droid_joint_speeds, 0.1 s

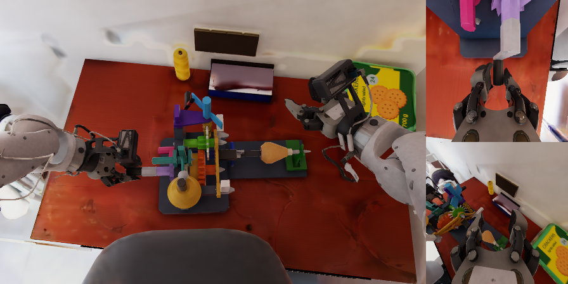R joints 87 -79 -103 -120 44 -31 -32, 491 -198 291, 73 58 -36, 62 -78 0, 59. L joints -56 -63 85 -102 18 -38 31, 390 169 86, -1 -66 -75, -100 -2 2, 21. Camera 167 -24 852, 37 0 -93, 0 -100 0

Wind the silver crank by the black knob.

[0.00, 0.00, 0.00, 0.00, 0.00, 0.00, 0.00, 0.51, 0.01, -0.03, -0.03, 0.13, -0.02, -0.11, 0.02, 1.00]
